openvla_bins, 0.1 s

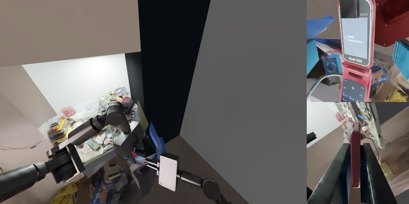R -32 326 564, -89 -6 46, -6 100 3, 7. L -81 277 555, 23 86 46, -44 52 -74, 73. Base. Camera 757, 0 -81 -58

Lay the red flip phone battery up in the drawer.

128 128 128 89 126 148 0 121 127 132 126 132 124 255 128 128 128
